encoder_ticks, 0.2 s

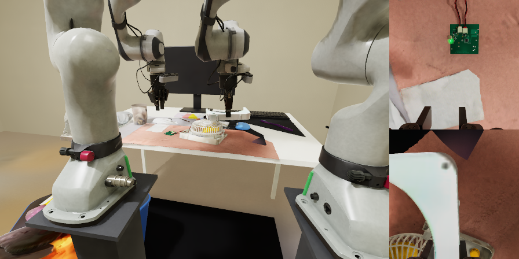R joints -59 -28 96 -139 36 137 95, 408 -40 130, 6 -6 -100, -100 -8 -6, 28. L joints -39 5 39 -140 -4 144 115, 492 310 126, 0 0 -100, -93 36 0, 30. Camera -405 -28 333, 93 16 -33, 17 -99 0
1380,1729,3139,466,2461,3611,3131,28,1610,2101,2494,459,2004,3683,3354,30

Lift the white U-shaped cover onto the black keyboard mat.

1499,1840,2935,333,2411,3671,2828,0,1610,2101,2494,459,2004,3683,3354,31
